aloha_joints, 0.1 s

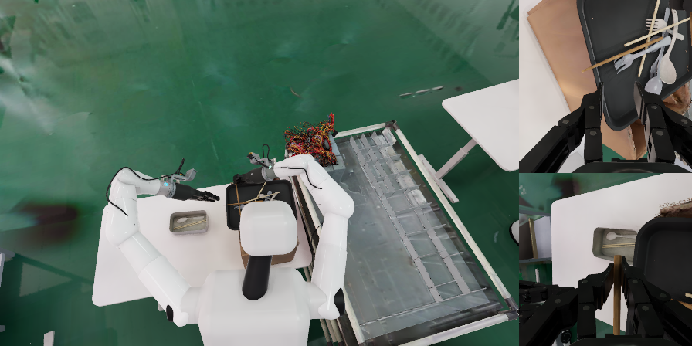R joints 117 -73 -75 50 -70 -67 118, 557 89 428, 24 67 -70, 12 -74 -66, 6. L joints -128 47 108 -32 35 91 -74, 481 183 406, 16 -65 -74, -16 -76 63, 30. Camera -107 -27 1581, 52 0 -85, -3 -100 -2
[-2.229, 0.821, 1.889, -0.551, 0.613, 1.590, -1.286, 0.31, 2.047, -1.281, -1.310, 0.865, -1.217, -1.172, 2.053, 0.06]

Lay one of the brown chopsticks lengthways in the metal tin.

[-2.223, 0.821, 1.881, -0.553, 0.556, 1.602, -1.367, 0.31, 2.047, -1.280, -1.309, 0.867, -1.215, -1.170, 2.053, 0.00]
